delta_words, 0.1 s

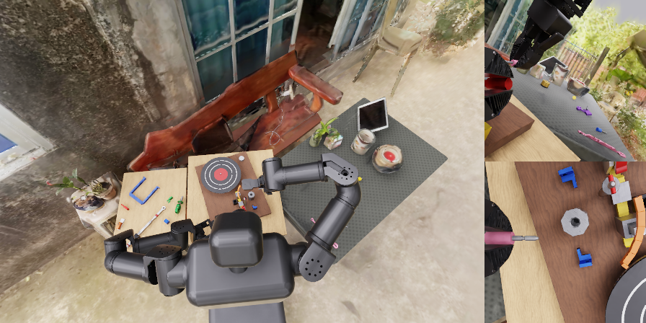R 106 1169 493, 2 97 23, -10 -22 97, 14. L -13 1171 358, 89 9 45, 15 87 -47, 14. Camera 1300, -2 87 49, 100 2 0

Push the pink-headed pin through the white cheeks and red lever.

R near 2 tipaway 0 close 14 L right 0 close 14
